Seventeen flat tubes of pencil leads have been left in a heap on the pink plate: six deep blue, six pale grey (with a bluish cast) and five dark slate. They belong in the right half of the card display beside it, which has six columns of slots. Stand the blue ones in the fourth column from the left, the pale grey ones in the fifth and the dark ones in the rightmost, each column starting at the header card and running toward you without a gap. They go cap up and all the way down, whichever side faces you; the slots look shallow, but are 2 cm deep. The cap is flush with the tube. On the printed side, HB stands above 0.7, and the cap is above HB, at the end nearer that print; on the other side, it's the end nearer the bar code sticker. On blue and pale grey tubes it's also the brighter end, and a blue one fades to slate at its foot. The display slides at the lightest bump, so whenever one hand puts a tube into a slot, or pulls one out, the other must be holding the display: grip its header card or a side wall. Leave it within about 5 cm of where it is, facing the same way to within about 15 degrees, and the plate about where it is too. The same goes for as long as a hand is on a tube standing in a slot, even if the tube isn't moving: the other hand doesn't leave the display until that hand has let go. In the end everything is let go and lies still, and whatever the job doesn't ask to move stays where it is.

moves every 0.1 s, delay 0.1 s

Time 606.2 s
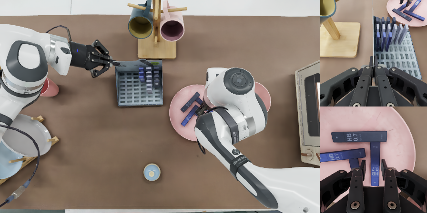C583 R542708277497600496571505570032e586589182 L460682313577564502502500400003e395601199

R509513496 L495503500
R509510495 L495503500
R510508495 L495503500
R510506495 L495503500
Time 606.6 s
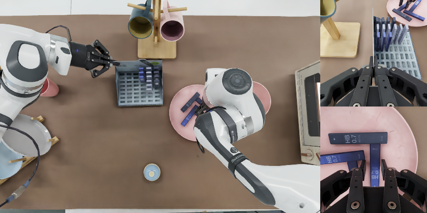C583 R542710278497600495571505570032e585590183 L460682313577564502502500400003e395601199

R510505495 L495503500
R510505495 L495503500
R510505495 L495503500
R509505494 L495503500
R507504495 L495503500
R504502496 L495503500
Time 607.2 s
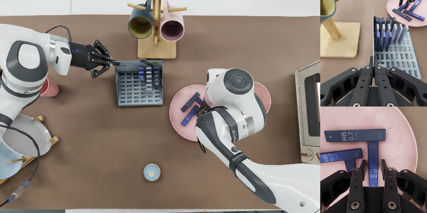C583 R543711277498600495572506569032e586590183 L460682313577564502502500400003e395601199

R503500497 L495503500
R503500497 L495503500
R503500497 L495503500
R503500497 L495503500
R503500497 L495503500
R503500497 L495503500
R503500497 L495503500
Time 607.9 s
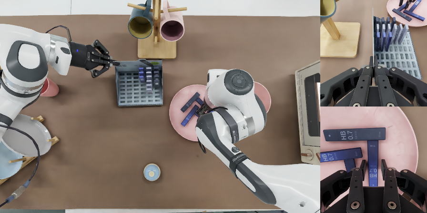C583 R544711277497600495572505569032e586590183 L460682313577564502502500400003e395601199

R503500497 L495503500
R503500497 L495503500
R502500498 L495503500
R502500498 L495503500
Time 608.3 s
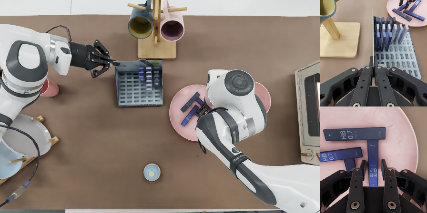C583 R544712277497600495572505569032e586589183 L460682313577564502502500400003e395601199

R502500498 L495503500
R502500498 L495503500
R502500498499500499469 L495503500
R502500499499500499469 L495503500
R501500499499500499469 L495503500
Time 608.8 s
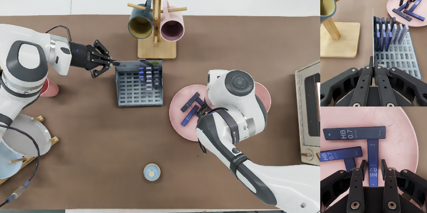C583 R544711277498600495572505569025e586589183 L460682313577564502502500400003e395601199

R497501499499500500483 L495503500
R497501499499500500483 L495503500
R497501499499500500483 L495503500
R497501499 L495503500
R497501499 L495503500
R497501499 L495503500
R497501499 L495503500
R497490499 L495503500
R497479499 L495503500
R493466499500495500490 L495503500
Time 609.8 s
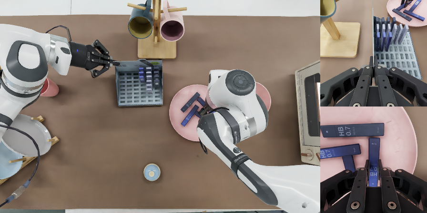C583 R545711275499600493572506569018e586589182 L460682313577564502502500400003e395601199

R487454503502491501490 L495503500
R479455504504483503490 L495503500
R475463504505478503490 L495503500
R473474502505474503490 L495503500
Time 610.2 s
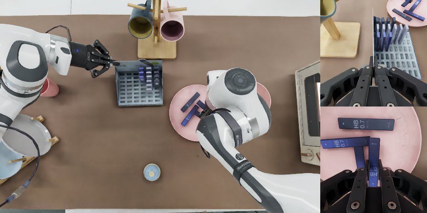C583 R543704272500600491565507575018e587587179 L460682313577564502502500400003e395601199

R472482502504472503490 L495503500
R472487501504471503490 L495503500
R472488501504471503490 L495503500
R472488502504471503490 L495503500
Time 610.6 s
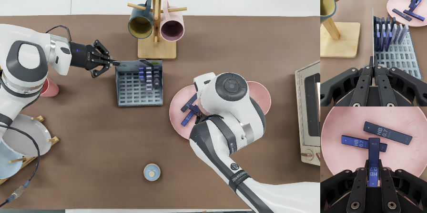C583 R536701269500600492543507590018e586586177 L460682313577564502502500400003e395601199

R471488502505471503490 L495503500
R471488502505471503490 L495503500
R470489502505471503490 L495503500
R470489503505471503490 L495503500
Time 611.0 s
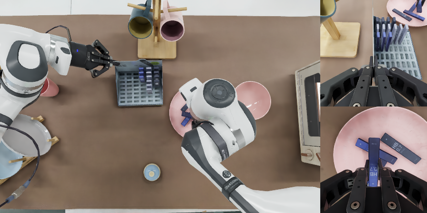C583 R530701266501600492515508598018e585586176 L460682313577564502502500400003e395601199

R470489503505471503490 L495503500
R469489504505471503490 L495503500
R468490504505471504490 L495503500
R467490505505471504490 L495503500
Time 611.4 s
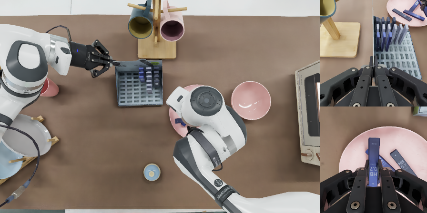C583 R524700262502600492487508599018e584586175 L460682313577564502502500400003e395601199

R467490506505471504490 L495503500
R466490506505471504490 L495503500
R465490507505471504490 L495503500
R464491507505471504490 L495503500
